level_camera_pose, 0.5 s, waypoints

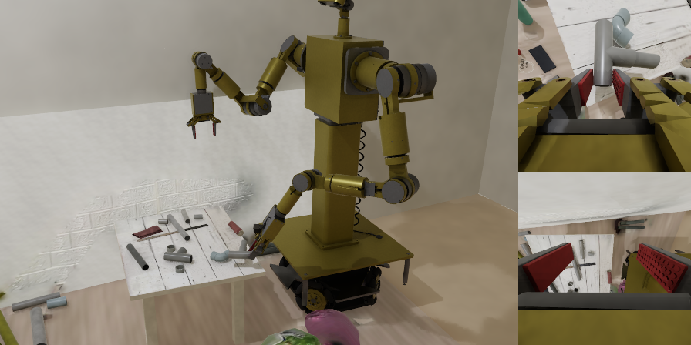R -245 602 2115, 3 100 2, 94 -3 35, 83. L -24 879 1562, -47 86 19, 3 -20 98, 28. Camera 945, 0 34 94, 100 0 0
R439650779503600502594497535083 L494720640453586519503480598028

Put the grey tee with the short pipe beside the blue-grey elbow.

L494726640453586519503480598000
